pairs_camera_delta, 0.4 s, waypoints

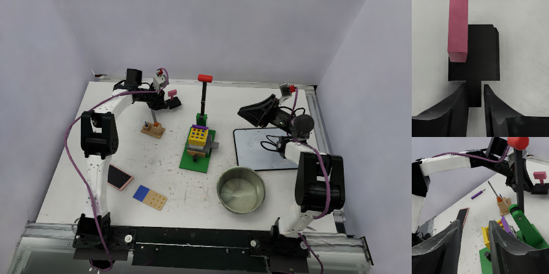R 128 -90 837, -87 -49 5, 28 -40 87, 27. L -191 -152 1144, 71 0 70, 49 72 -49, 16. Camera 935, 1 -54 -84

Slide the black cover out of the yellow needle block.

R: position x=+0 y=+0 z=+1 rotation rx=+0.1 ry=-0.1 rz=+0.1 grip=+1 | L: position x=+6 y=-7 z=+10 rotation rx=+1.9 ry=+0.7 rz=-0.1 grip=-16
